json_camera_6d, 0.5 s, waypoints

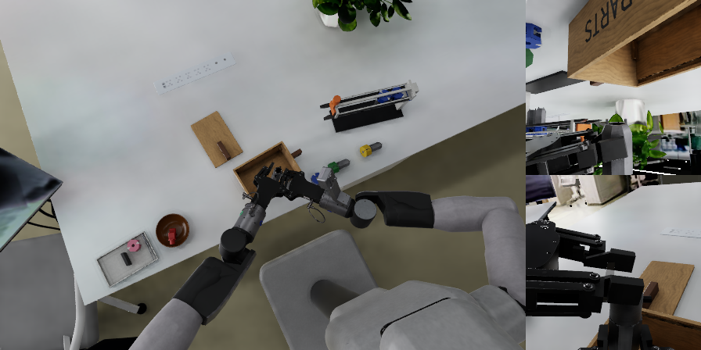R 44 10 985, -89 -36 26, 44 -79 42, 25. L 41 -13 927, 42 -73 55, -89 -43 11, 34. Camera 1120, 0 -22 -98
{"right": {"position": [0.044, 0.010, 0.985], "rotation": [-0.053, -0.490, -0.870, 0.445, -0.792, 0.419], "gripper": 0.025}, "left": {"position": [0.041, -0.013, 0.927], "rotation": [-0.161, 0.535, 0.830, -0.895, -0.434, 0.106], "gripper": 0.034}}

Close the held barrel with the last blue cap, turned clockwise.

{"right": {"position": [0.044, 0.010, 0.985], "rotation": [-0.053, -0.489, -0.871, 0.445, -0.792, 0.418], "gripper": 0.012}, "left": {"position": [0.036, 0.014, 0.913], "rotation": [-0.109, 0.640, 0.760, -0.916, -0.362, 0.174], "gripper": 0.050}}
